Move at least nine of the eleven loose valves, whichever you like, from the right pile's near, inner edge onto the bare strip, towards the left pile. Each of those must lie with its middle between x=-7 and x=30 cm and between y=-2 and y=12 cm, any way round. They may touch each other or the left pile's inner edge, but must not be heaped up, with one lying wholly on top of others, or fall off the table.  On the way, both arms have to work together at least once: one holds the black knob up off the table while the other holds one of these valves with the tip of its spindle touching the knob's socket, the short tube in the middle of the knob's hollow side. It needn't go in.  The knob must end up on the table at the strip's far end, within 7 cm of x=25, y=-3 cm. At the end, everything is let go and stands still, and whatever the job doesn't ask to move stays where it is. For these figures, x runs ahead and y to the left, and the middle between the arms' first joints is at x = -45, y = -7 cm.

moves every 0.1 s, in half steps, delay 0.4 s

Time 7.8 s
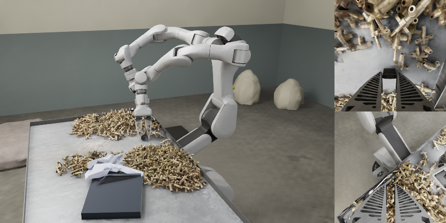C520 R468672746544589486462504408020e493577814 L469698678505590457599502516036e524574693

hold
hold
hold
hold
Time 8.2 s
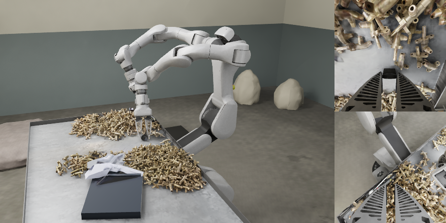C520 R468672746544589486462504408020e493577814 L469698677505590457599502517036e524573692

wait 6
L504470499
L504438499
R507506479501500504500 L507430486504510501490
R515512457502500507500e493460485 L513440475505520504490
R522518440505500510500e487450470 L523450459506528506490
R519510418505500515500 L526460456508532507490
R525516418506500513500 L536464451509536505490
R527522425508498513500 L540464453511542506490
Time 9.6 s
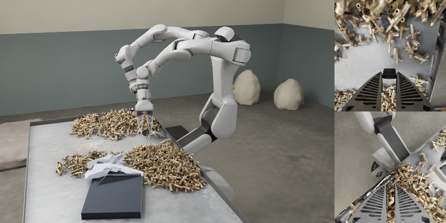C520 R470673743543589486461504408020e492575814 L471689678503591459599501510036e524563686

R526522420506498513500 L542458449514552509490
R526524420506498513500 L546454442516556510490
R531524420507500511500 L554450445516558508490
R535526421507500511500 L552446449517562510490
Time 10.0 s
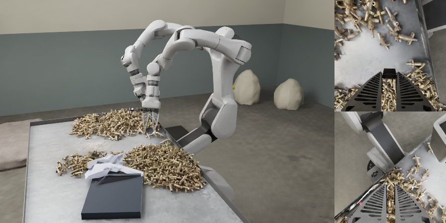C520 R475677727536593488460504408020e489568806 L478683670490593465599505484036e528545665

R535526421506500513500 L541450464516552510490e635440406
R535526421506498513500 L529454478514538509490e617462429
R529524432506498508500e489520428 L510470491508518507490
R525522443506500508500e494526439 L496480505505506504490
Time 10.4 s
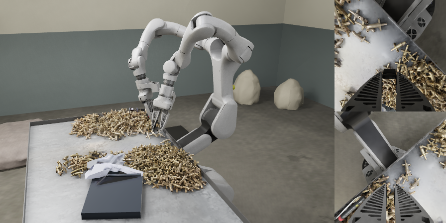C520 R481680710528596491460503408020e485565794 L488677657474595482583513446036e545528642

R511516474504502506500 L493492502
R502508494 L494496500
L494496500
L496496501
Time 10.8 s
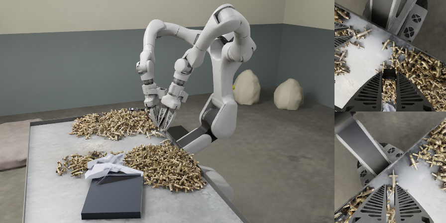C520 R487684694521598494461503408020e483565779 L494671652468594495569520430036e564521629

L496496501
hold
hold
hold
hold
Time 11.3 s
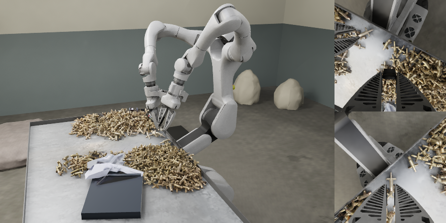C520 R488686693519598496460504408020e483567776 L493670652467594496568521430036e565521629

hold
R501518498
R503536497
R504542499
R506540502
R504532501
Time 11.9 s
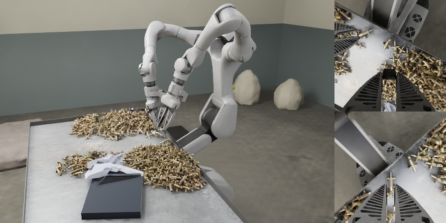C520 R488686692519598496460503408020e483568775 L493670652467594496568521430036e565521629

R503526503
R501518503
R499512502e499516502
R497506503501500498480e499512504
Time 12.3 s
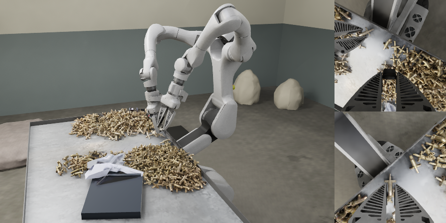C520 R489693691519598495460503408020e482572774 L493670652467594496568521430036e565521629

R501502504501500498480
R501500503500500500489
R501500504500500500489
R499500504500500500489
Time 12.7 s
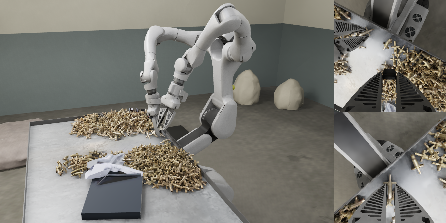C520 R489696691519598495461503408016e482574773 L493670652467594496568521430036e565521629

hold
hold
hold
hold
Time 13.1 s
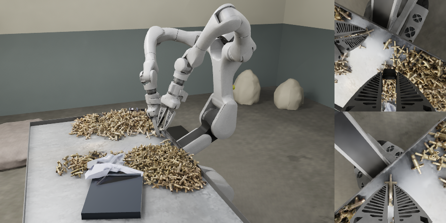C520 R489696691519598495461503408011e482574773 L493670652467594496568521430036e565521629

R502484501 L507504515502514501490
R502466501 L517508529504528499490
R496444492496490499490 L531512545507540498490
R493430485491478501490 L529512555509548499490
R484424473482462502490 L528512559509550499490e511518474
R482424466478450503490e501496526 L524514557509550499490e503526469
R485430454476446502490e499510510 L523520561510550495490
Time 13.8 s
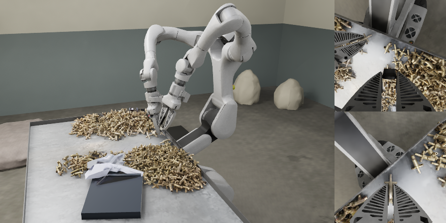C520 R489692692519598496462503407011e482572775 L495671657466594503557523421036e566521628

R493440449478448501490 L521522561510550495490
R498454453482456502490 L519522549508542496490e476532485
R501464456485462501490 L517520542505534498490e480534480
R503482473492478499490 L513514524505518498490
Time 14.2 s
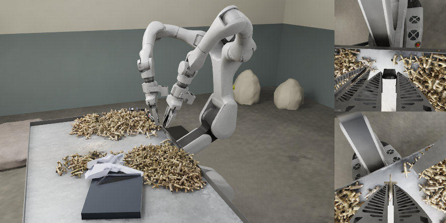C520 R487677686520597489491491401011e483568778 L499673669470593520525528407036e567523625

R503496491496494499490 L511510506501504496490
L504504499
L504504501
L504504501
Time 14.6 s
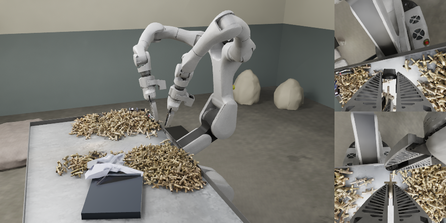C520 R486668677523596484519479404011e482570775 L501676679478592532498532405036e563527623

L504504499
hold
hold
hold
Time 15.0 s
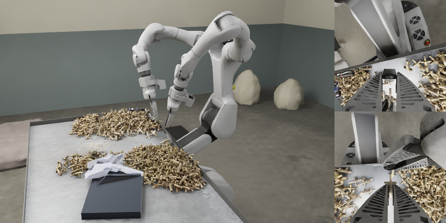C520 R486668677523596483521478405011e482571775 L501676680479592533497533406036e562528623

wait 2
R511506506
R520514509
R522514510
R519510507
R513506505
R509506505
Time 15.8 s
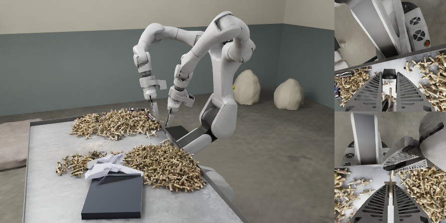C520 R488669677523596483521478405011e482571775 L501676680480592532498533406036e562528623

R507504505
R505502504
hold
hold
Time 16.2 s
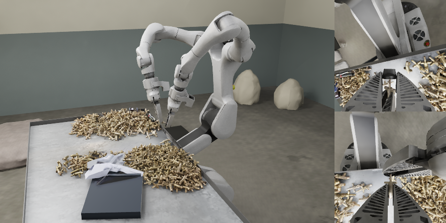C520 R492671678524596483521478405011e482571777 L501676680480592532498533406036e562528623

hold
hold
hold
hold
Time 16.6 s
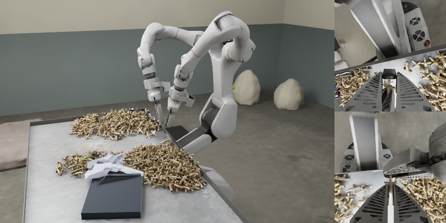C520 R493671678523596483521478405011e482571777 L502677680480592532498533406036e562528623

hold
R488494498 L508504503
R475490498 L514506503
R474494495508508501490 L526496469499500504490e549514458
R479504493515518499490 L532486435498500506490e590518439
R491536490521528501490 L504478418500498506490
R505564491525532501490 L470476406499498508490
R515578495528534499490 L457478395497498508490e555528464
R517580493528534499490 L459480394496498505490e555540460
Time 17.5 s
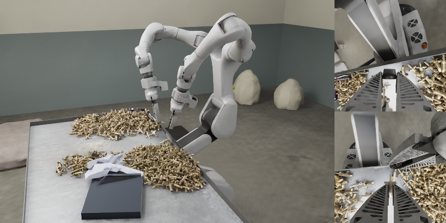C520 R488671678522596485517482403011e482571774 L507678675480593531498531405036e567530619

R514576496517520500490 L468486412499496504490
R509572499506506500490 L475492427499498504490
R504552499 L485494459e526530480
R503534499 L495496485e528536476
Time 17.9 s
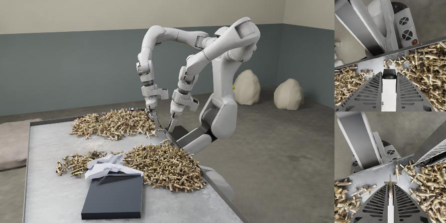C520 R487682676519598497494499400011e483574763 L503674655477593530498530405036e579533611

R500516500500500500515 L504504499
R500508500500500500515e502496494 L503504499
R500504500500500500513e501492496
R501496496
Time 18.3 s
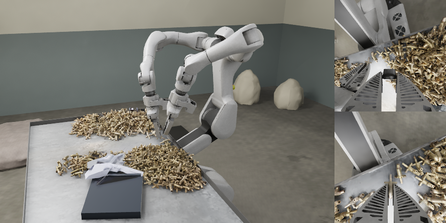C520 R489694676519598501488504401011e485581757 L498672644474592528498529404036e584538607

R503498497
hold
hold
hold
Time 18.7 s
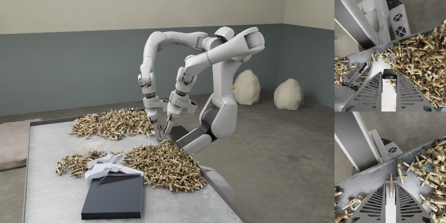C520 R489696676519598502489504401024e485581757 L499673644475592529498529404036e586541606

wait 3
R496464501 L467500499501498503490
R494428500 L435500498500498506490
R481436510502520505493 L405504498499496508490e433510508
R473462522507542511493 L389506501500494506490e421514514
R463480531512560515500 L390516499501494504490
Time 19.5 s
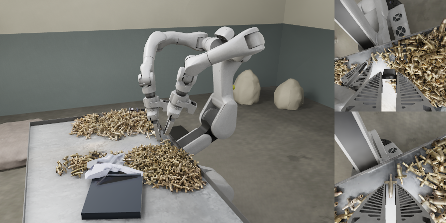C520 R489695676520598501488504401024e485580757 L498672644474592528498529404036e585541606

R457486536513568517500 L389518501500496506490
R456492540515570518500 L383520511501496509490
R459494538515570518500 L383524520501496509490
R461498537515568518500 L387534530499496508490
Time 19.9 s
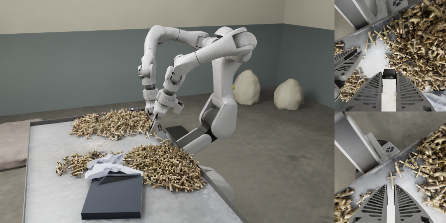C520 R486685678516599501469506405017e485572759 L477671643467591527498528404036e572542609

R462502540515568518500 L388540539499496510490e421552536
R466512535514562515500e505544468 L396548548500496511490e425560537
R471520532512554513500e507552469 L407560547500494506490
R489518524508530507500 L405558557499496508490
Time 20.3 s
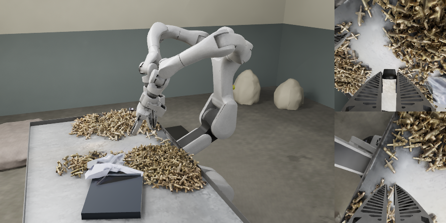C520 R479683686506600505426508433017e485569757 L453674645461588526499528404036e555546616

R498508512504510501500 L401556562500496511490
L444564539
Re504476495 L484570520
R504502501e505470493 L500554506
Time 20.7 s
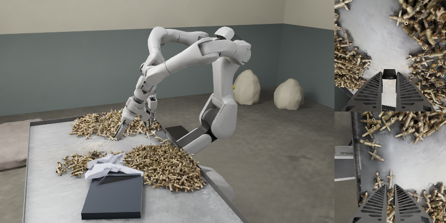C520 R472685691499599511405503468017e487574752 L432681653454585524500527404036e540556625

R492492493 L499534502
L496514501500500500522
L496504501500500500522
L497502501500502500520e502508494
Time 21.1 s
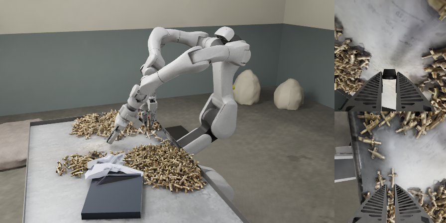C520 R473686693500599513404504471017e487574751 L422693659450584523501527404036e531566632

Le503508492
L504506495
hold
L497496501
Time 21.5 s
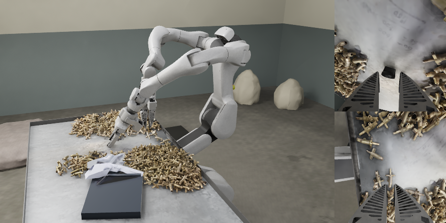C520 R472685692499599512404503471017e487573750 L421696660450584523500527404054e530569633

L497496501
hold
hold
hold
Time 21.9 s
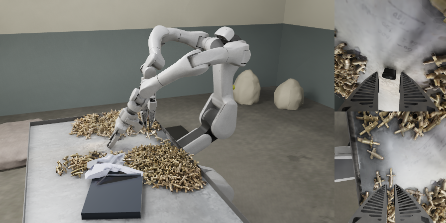C520 R472685692500599512405503470017e488572750 L422697659451584523500527404056e531570633

hold
hold
hold
R501520498 L510470497
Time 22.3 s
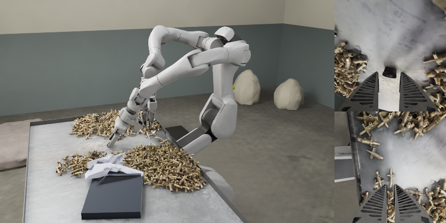C520 R472685692500599512404503471017e488572750 L422696659451584524500527404056e531569632

R499538497 L517438493
R502544501 L546422467
R502540501 L573424445
R499534502e503506491 L587428429
R499528502e503498491 L584426430
R498510493 L588432432e619472423
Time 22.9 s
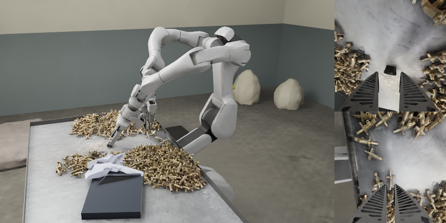C520 R472689692500599512404503471017e488574749 L426690658452584524499527404056e535564628

R499506497 L589436430e627486431
R500504500500500500482 L598450427
R502504501500500500482 L598452429
R502504501500500500489e505486493 L594448432
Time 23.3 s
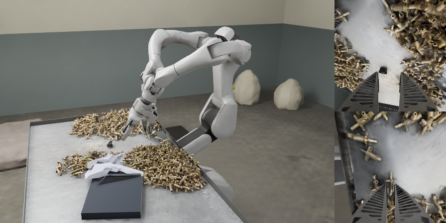C520 R472696692500599512404503471017e488577748 L444678646452584523499526404056e553554614

R504504501500500500489e505482491 L593446431
R503502499500500500489 L578452443
L565460455
R504504501 L534476476
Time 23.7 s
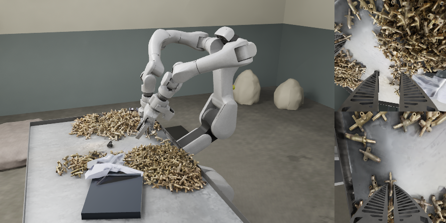C520 R472696692499599512404503471011e488576748 L465670631452585523500526403056e578553603

R504504501 L508488494
R504502501 L499494504
R504502501 L499498504
R504504501
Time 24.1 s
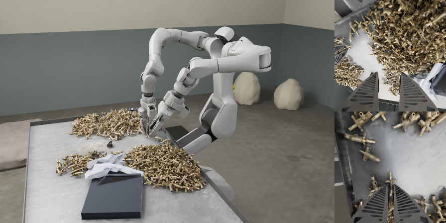C520 R472696692499599512404502471011e489574747 L480663620451584523500526403056e599558600

R504504501
R504502501
R504502501
R504504501
R504504501
R504502501
R504502501
R504504501
R504488501
R504470501
R502442501
R501422503
R510436467
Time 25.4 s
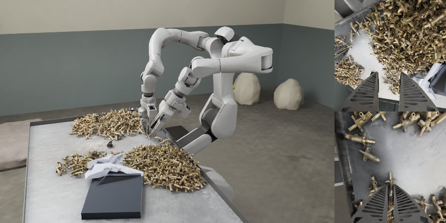C520 R472696692499599512404503471011e489573747 L481662620451584523500527404056e601559600

R522460433500498500490
R528502415
R526532414501496503490
R524554445
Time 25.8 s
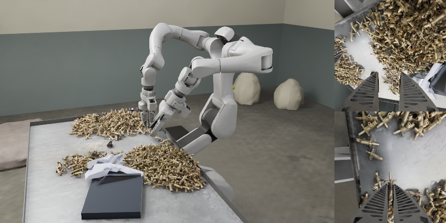C520 R473685691500599512404503471011e490568746 L481662620451584523500527404056e601559600

R518562474
R507550492
R503536497
R500522500500498500515
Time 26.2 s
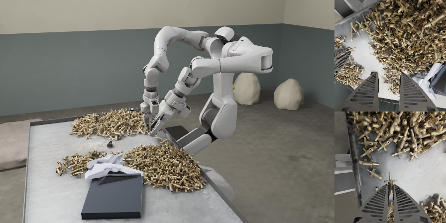C520 R477685676499599512405503470011e496571735 L481662620451584523500527404056e601559600

R499514502500498500515
R497506501500500500513
R497504503e499514502
R495502502e499512502
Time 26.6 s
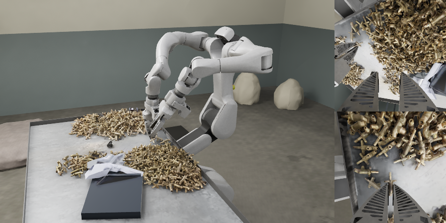C520 R479694673499599512405503470011e499579731 L481662620451584523500527404056e601559600

R502504507
R501502504
hold
hold
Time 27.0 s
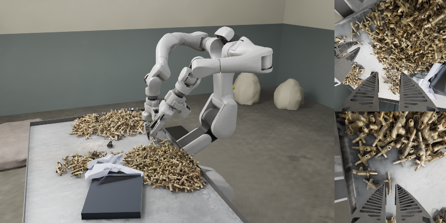C520 R478695673499599511405503469024e499580731 L481662620451584523500527404056e601559600

hold
hold
hold
R501464496
R502428494
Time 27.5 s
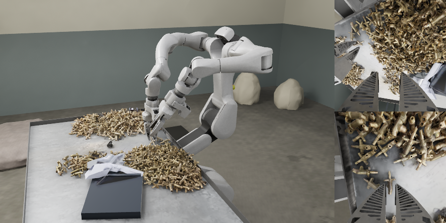C520 R478695673500599512405503470024e498581731 L481662620451584523500527404056e601559600

R504432531498486487500
R512454572498474470500
R506492589498468463500
R510520586496468463500e453512591
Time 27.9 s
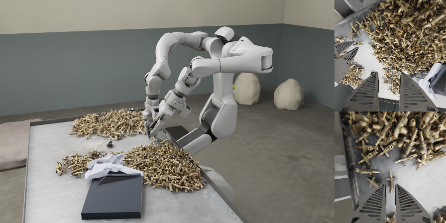C520 R479691673500599512405504469024e497578733 L481662620451584523500527404056e601559600

R510520548495482477500e472520556
R507510515499496491500
hold
hold
